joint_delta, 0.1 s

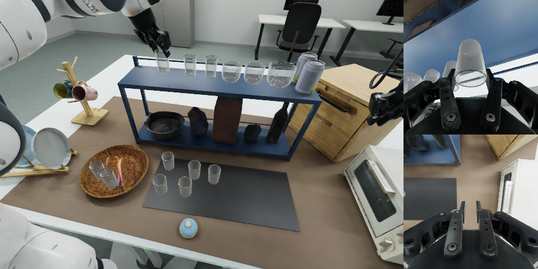R joints 6 -31 -4 -120 -2 103 1, 438 -373 404, 26 2 -97, 5 -100 0, 22. L joints -5 -3 -3 -88 -8 112 19, 632 307 462, 43 -18 -88, 38 92 0, 52. Camera -36 26 700, 72 13 -68, 19 -98 2

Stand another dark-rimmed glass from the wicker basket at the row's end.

R500500500500500500500501 L495581486574529529444459
